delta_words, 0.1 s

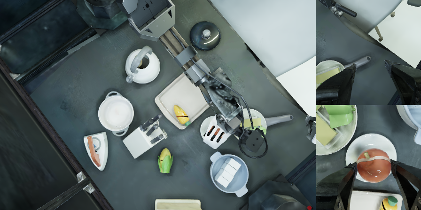R 201 723 10, 16 97 -19, -60 -6 -79, 51. L 444 591 35, 10 82 57, 98 1 -18, 47. Camera 766, 0 99 13, 100 0 0

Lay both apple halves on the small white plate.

R left 1 down 10 away 1 tipaway 1 tipleft 1 close 23 L right 0 tipaway 0 close 1
